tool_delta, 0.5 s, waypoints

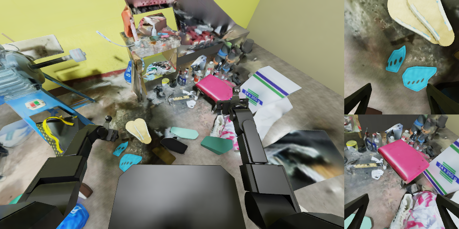R 308 511 383, 11 52 84, 99 -17 -2, 99. L -384 706 253, 3 98 17, 99 0 -15, 79. Base. Camera 939, 0 86 51, 100 0 0

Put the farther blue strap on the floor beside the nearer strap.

R431489542500499499500 L486493576500499499501
